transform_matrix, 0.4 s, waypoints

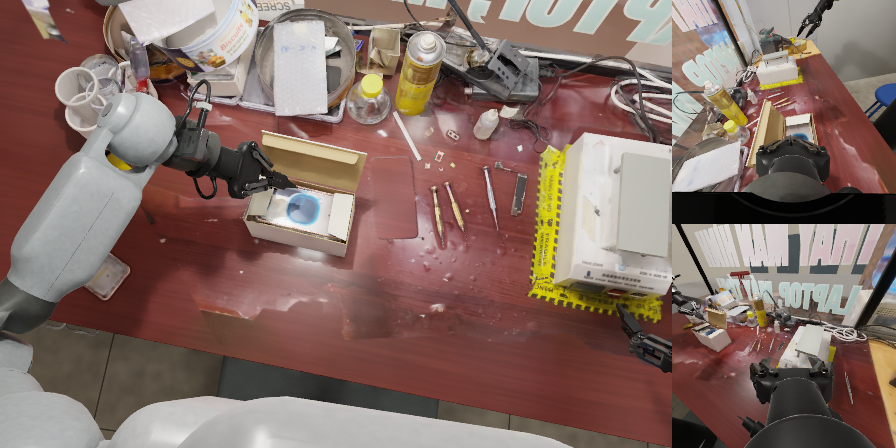R 299 -449 223, 75 32 -58, 39 -92 -1, 89. L 424 101 146, 6 -71 -70, -98 7 -16, 0. Camera 123 -13 1087, 25 4 -97, 14 -99 0
right matrix: 0.538 0.390 0.747 0.299 0.218 -0.921 0.323 -0.449 0.814 -0.011 -0.581 0.223; gripper: 0.089
left matrix: -0.161 -0.985 0.062 0.424 -0.702 0.070 -0.709 0.101 0.694 -0.158 -0.702 0.146; gripper: 0.000

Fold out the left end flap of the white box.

left matrix: -0.082 -0.996 -0.023 0.404 -0.702 0.074 -0.708 0.082 0.707 -0.042 -0.706 0.126
